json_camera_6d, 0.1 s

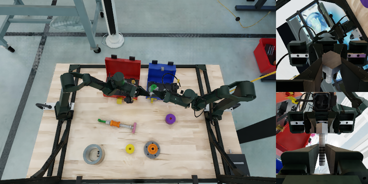R 94 -1 915, -94 -32 14, -16 4 -99, 12. L 58 15 922, 94 32 -15, 17 -5 98, 22. Camera 1007, 1 -43 -90
{"right": {"position": [0.094, -0.001, 0.915], "rotation": [-0.312, 0.945, 0.092, -0.161, 0.043, -0.986], "gripper": 0.012}, "left": {"position": [0.058, 0.015, 0.922], "rotation": [-0.312, 0.945, 0.098, 0.169, -0.047, 0.984], "gripper": 0.022}}

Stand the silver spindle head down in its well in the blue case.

{"right": {"position": [0.094, -0.001, 0.916], "rotation": [-0.308, 0.947, 0.095, -0.169, 0.044, -0.985], "gripper": 0.000}, "left": {"position": [0.058, 0.015, 0.922], "rotation": [-0.312, 0.945, 0.099, 0.169, -0.048, 0.984], "gripper": 0.038}}
